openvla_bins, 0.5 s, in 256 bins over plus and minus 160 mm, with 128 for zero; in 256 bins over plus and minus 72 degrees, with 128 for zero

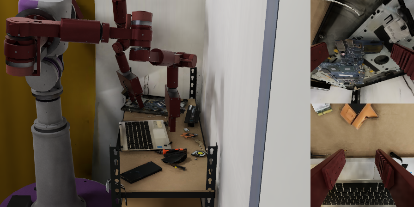R 70 96 1950, 0 93 38, 9 37 -92, 43. L -90 -8 2252, 27 83 49, -45 -34 83, 92. Camera 866, 0 -93 -37

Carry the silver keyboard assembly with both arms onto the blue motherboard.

128 128 128 128 128 128 116 122 114 100 120 112 121 255
